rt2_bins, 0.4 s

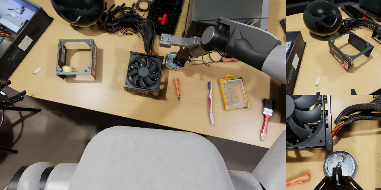R 438 -104 45, 6 34 -94, 99 -17 0, 3. L 254 524 141, 70 -41 -59, -49 -87 2, 70. Camera 120 25 834, 19 1 -98, 5 -100 0

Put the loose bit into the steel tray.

0 128 129 124 128 128 128 255 128 128 128 128 128 128 0
